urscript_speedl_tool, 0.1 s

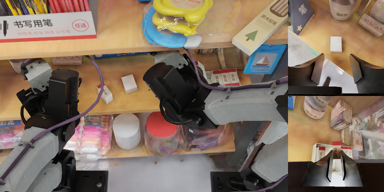R 107 757 517, 18 34 92, 81 -59 6, 19. L -276 804 470, -53 47 71, 80 -1 61, 66. Camera 853, -3 86 51, 100 3 0

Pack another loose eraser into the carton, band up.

speedl(in_tool([0.000, 0.000, 0.000, 0.00, 0.00, 0.00]), a=5) # right
rq_move(236) # right
speedl(in_tool([0.000, 0.000, 0.000, 0.00, 0.00, 0.00]), a=5) # left
rq_move(59) # left
